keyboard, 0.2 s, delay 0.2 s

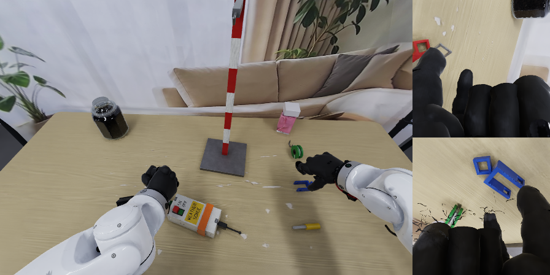R 337 557 320, -26 97 -2, 5 0 -100, 41, tips 3 -122 207, 15 -166 198, -4 -128 129, 4 -129 100, 23 -132 101. L -158 508 262, -49 85 18, 36 1 93, 31, tips -17 140 196, -5 173 188, -21 139 96, -6 135 87, 10 128 81. Camera 621, -1 74 68, 100 1 0

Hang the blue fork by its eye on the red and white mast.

R> d4 f7 w1 z4 L> z4
